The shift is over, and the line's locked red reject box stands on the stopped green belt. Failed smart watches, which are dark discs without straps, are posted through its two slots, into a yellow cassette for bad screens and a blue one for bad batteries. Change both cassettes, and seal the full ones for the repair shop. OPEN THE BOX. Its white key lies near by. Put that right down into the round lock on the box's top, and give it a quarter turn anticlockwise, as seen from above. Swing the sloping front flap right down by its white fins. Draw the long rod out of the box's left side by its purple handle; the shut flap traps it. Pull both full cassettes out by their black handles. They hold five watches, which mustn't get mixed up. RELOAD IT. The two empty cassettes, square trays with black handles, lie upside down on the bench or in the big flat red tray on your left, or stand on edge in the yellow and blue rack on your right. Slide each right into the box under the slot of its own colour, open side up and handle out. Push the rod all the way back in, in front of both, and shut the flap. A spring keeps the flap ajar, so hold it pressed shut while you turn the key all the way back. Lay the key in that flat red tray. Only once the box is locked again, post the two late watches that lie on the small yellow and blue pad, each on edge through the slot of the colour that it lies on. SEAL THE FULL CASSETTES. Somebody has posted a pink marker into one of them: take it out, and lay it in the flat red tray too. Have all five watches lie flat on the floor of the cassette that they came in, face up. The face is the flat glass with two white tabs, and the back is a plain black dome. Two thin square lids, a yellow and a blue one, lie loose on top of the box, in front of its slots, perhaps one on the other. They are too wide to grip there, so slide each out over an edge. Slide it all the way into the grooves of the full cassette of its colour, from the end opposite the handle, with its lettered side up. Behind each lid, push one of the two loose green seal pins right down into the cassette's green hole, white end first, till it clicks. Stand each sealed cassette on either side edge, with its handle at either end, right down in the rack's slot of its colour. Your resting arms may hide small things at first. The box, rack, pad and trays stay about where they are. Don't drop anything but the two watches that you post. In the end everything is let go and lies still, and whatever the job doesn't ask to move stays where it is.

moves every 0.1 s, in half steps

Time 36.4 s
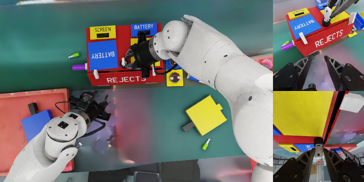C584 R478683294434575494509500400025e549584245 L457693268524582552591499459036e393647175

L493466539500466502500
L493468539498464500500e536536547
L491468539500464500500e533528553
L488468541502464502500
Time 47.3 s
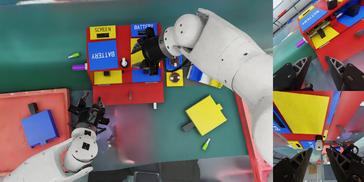C584 R485675294434575495508500400041e554578243 L447703266499571570582540460041e384632185

L479494534493524525500
L477492535495526525500
L477494533495526525500
L480494532495526524500
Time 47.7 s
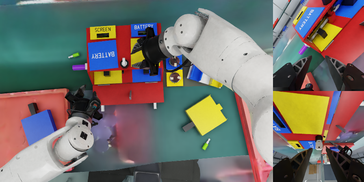C584 R485675294434575495508500400041e554578243 L443701273500574567565551443041e383629188

L480494532493526523500
L477494533493526523500
L477494535495528524500
L475496533495528524500
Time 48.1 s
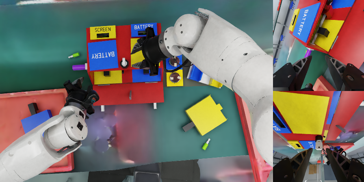C584 R485675294434575495508500400041e554578243 L440700280501577563542557430041e382624192

L475496533493528523500
L478496531493524521500
L482494528496520518500
L487496520496518514500
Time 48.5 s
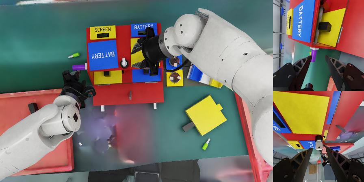C584 R485675294434575495508500400041e554578243 L436699285500580560520559422041e382621196

L492500511499510508500
L493500509499508506500
L495500509497510506500
L490498513497510508500
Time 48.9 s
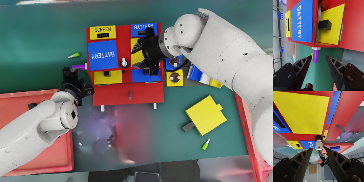C584 R485675294434575495508500400041e554578243 L435699287501581559512558420041e382619197

L490500511499510508500
L494500511499510506500
L495500509497508506500
L495500507499504504500
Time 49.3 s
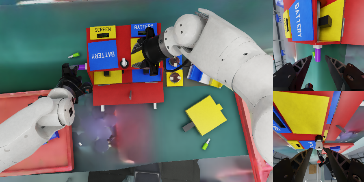C584 R485675294434575495508500400041e554578243 L433698289501582558505558418041e382619198

hold
L502504498
hold
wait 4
L501510510500500500493
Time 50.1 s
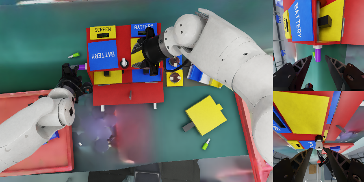C584 R485675294434575495508500400041e554578243 L433699290501581558504558419040e382619199

L500520518500500500493
L496516514500500500495
L497514510
L498514512
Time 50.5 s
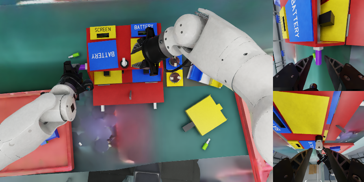C584 R485675294434575495508500400041e554578243 L433702293501581558504558419034e383621201

L499514510
L497512508
L499512508
L499512508
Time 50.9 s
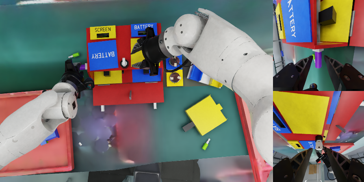C584 R485675294434575495508500400041e554578243 L433704294501581558504558419034e384622202

L499512510
L499508506
L500502502500500502480
L500500500500500500480
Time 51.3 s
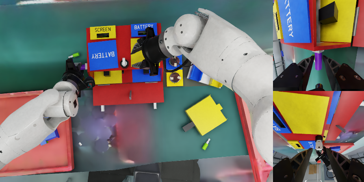C584 R485675294434575495508500400041e554578243 L433706295501581558503558419023e385623203

L500500500498500500489
L500500500498500500494
L500500500500500500494
L500500500500500500494
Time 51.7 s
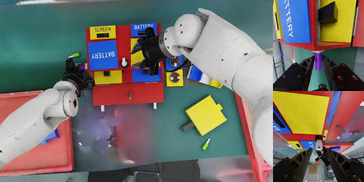C584 R485675294434575495508500400041e554578243 L433706295501582558503558418021e385623203

L500500500500500500504
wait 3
L476500499
L452500498
L430500497
L424500496
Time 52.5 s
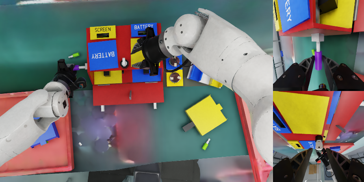C584 R485675294434575495508500400041e554578243 L425706295502582558503558418021e383620199

L448500497
L444502498
L438500498
L442500498
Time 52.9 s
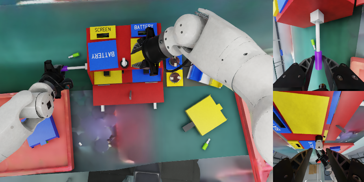C584 R485675294434575495508500400041e554578243 L413706294501582557503557418021e380616195

L448500499500498500490
L437498500
L430498499
L434498499
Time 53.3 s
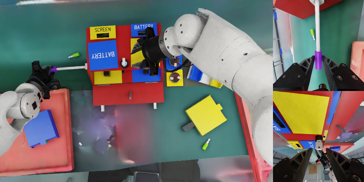C584 R485675294434575495508500400041e554578243 L403706294502582557503557418021e379614192

L430498499
L434498499
L436498499
L429498501
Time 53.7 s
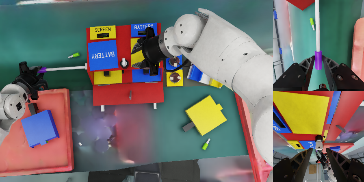C584 R485675294434575495508500400041e554578243 L390706293502582557503557418021e378612189

L430496499
L438500498496498501490
L438504496490498501490
L454502498494498501490
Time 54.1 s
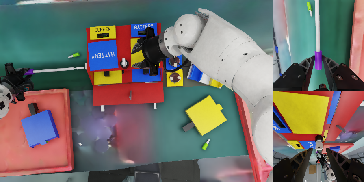C584 R485675294434575495508500400041e554578243 L378707292501585553504553415021e378612190

L480506497484500502490
L497516492467500502490
L499514496464500499490
L495514493464498499490
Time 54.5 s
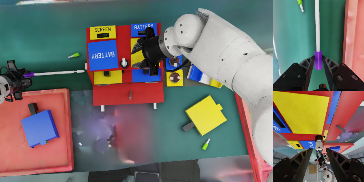C584 R485675294434575495508500400041e554578243 L378712289502595532503532405021e381616196

L491516491464498501490e525536552
L493514493467498502490e527536552
L495510495480498501490
L492508499492498501490
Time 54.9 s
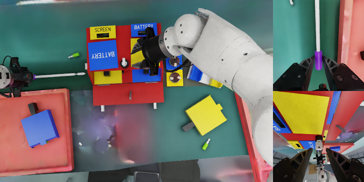C584 R485675294434575495508500400041e554578243 L377714287501599513504513401021e385621205

L494510501
L498514500
L500516500498500500490
L500516500
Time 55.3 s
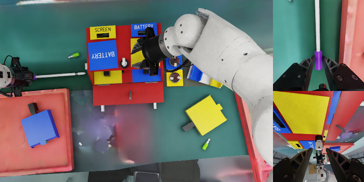C584 R485675294434575495508500400041e554578243 L377717287501599512504512401021e386622206

L498510500
L496504499
hold
hold
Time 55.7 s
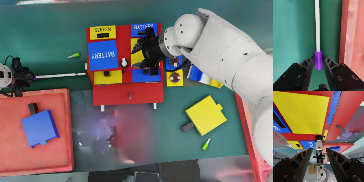C584 R485675294434575495508500400041e554578243 L377718287501599512504511401021e387623207

hold
L498500500498500502516
L498500500498500502516
L500500500500500500511
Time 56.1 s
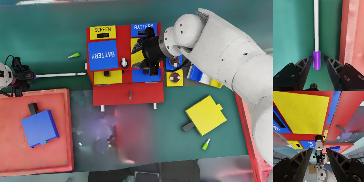C584 R485675294434575495508500400041e554578243 L377718287501599511504511401034e387623207

hold
hold
hold
L500476500
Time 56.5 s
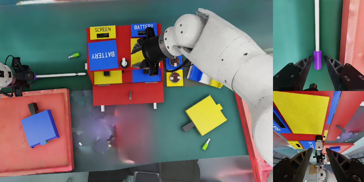C584 R485675294434575495508500400041e554578243 L377717287501599511504511401035e386622206

L500454500
L510428501506488499509
L525414497510476497509
L545424496513470496505
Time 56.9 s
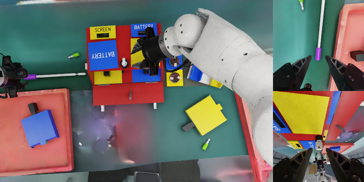C584 R485675294434575495508500400041e554578243 L379703286499599515517515403043e382616200

L561440494513468494500
L570458491513470494500
L570466491513472494500
L549480493507482495500
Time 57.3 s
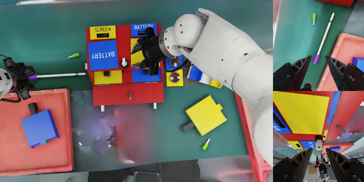C584 R485675294434575495508500400041e554578243 L391695284500597523539522411043e379613193

L549482495507482495500
L559480494511472493500
L551486495509482495500
L549488493507484495500
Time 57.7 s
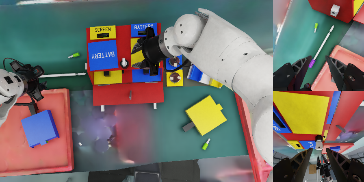C584 R485675294434575495508500400041e554578243 L401692283499596529554525420043e379612191

L560486492509474491500
L551488495507482493500
L549492495507482493500
L563490496511474491500
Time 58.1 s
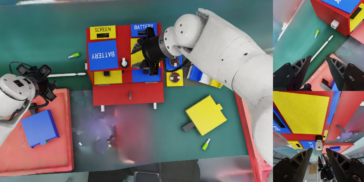C584 R485675294434575495508500400041e554578243 L412690282499594535569526432043e379612191

L555494493507484493500
L549490495509478493500
L561488498513472492500
L553496495507484493500
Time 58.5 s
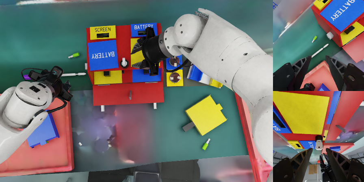C584 R485675294434575495508500400041e554578243 L423688281498591541580525446043e379611194

L555498495507484491500
L563498498512474487500
L557502494507484491500
L551502497507484491500
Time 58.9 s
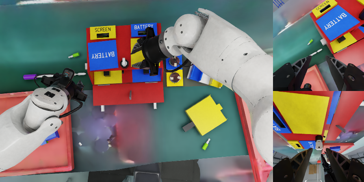C584 R485675294434575495508500400041e554578243 L433688281498589546589523460043e381615198

L564502501512474485500
L555504497508482489500e512512530
L553508497508484489500e516516530
L560508504512476487500
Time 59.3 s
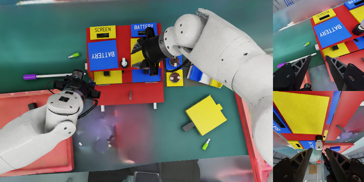C584 R485675294434575495508500400041e554578243 L444689281497585553596517478043e384619203

L553510497506484489500
L544514502506486489500
L544518506510482489500
L546522504508484489500
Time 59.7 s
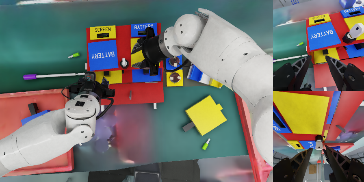C584 R485675294434575495508500400041e554578243 L454692282498582557599509490043e388625209

L524514501503490494500
L513516506503492494500
L513520510505490493500
L513522508503490494500
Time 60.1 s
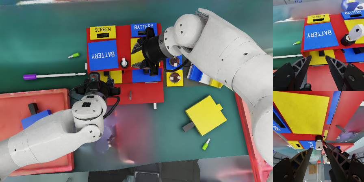C584 R485675294434575495508500400041e554578243 L458695283498581559600504497043e391629211

L509516505503492496500
L507514507503494496500
L504510503
L505510505503496496500
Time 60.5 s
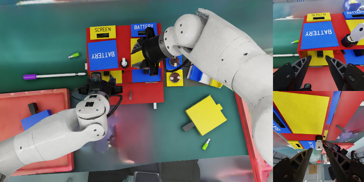C584 R485675294434575495508500400041e554578243 L459697284497580560600502502043e393631212

L507512505504496497500
L510514503503496496500
L506508503
L502504502
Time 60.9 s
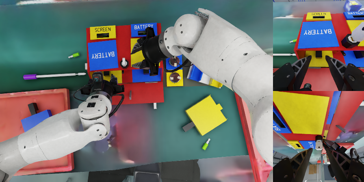C584 R485675294434575495508500400041e554578243 L460699285498579561600500504043e394632212

hold
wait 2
L503512510500500500492
L502522516500500500492
L499518510500498500495
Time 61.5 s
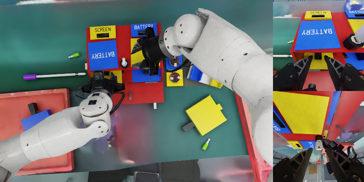C584 R485675294434575495508500400041e554578243 L460702287498579562600500504036e395633213

L499516508
L501516510
L499516510
L499512510
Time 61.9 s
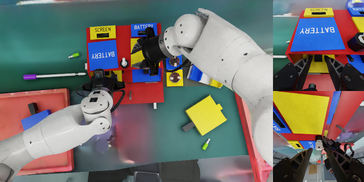C584 R485675294434575495508500400041e554578243 L460705289497579562600500505036e396634213

L501512510
L501512508
L499512508
L499508506
